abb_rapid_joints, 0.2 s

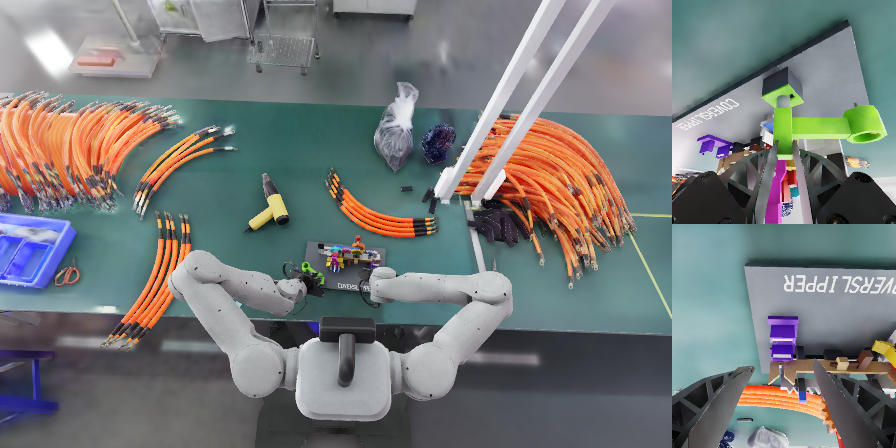R joints 0 -42 -31 -124 -50 6 65, 400 -134 103, 51 -3 -86, 6 100 -1, 58. L joints -16 -46 65 -125 82 15 -31, 380 91 93, 57 -41 -71, 59 81 1, 16. Camera -104 26 1395, 48 0 -88, 3 -100 1
T_ROB_R: MoveAbsJ [0.2,-41.8,-31.0,-123.6,-49.6,5.6,65.2], vmax, fine, tool0;
T_ROB_R: g_MoveTo 58.2;
T_ROB_L: MoveAbsJ [-16.1,-46.0,65.0,-125.4,82.4,14.5,-31.5], vmax, fine, tool0;
T_ROB_L: g_MoveTo 15.9;

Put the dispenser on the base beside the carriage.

T_ROB_R: g_MoveTo 58.5;
T_ROB_L: MoveAbsJ [-16.0,-46.1,64.9,-125.5,82.4,14.6,-31.8], vmax, fine, tool0;
T_ROB_L: g_MoveTo 37.9;
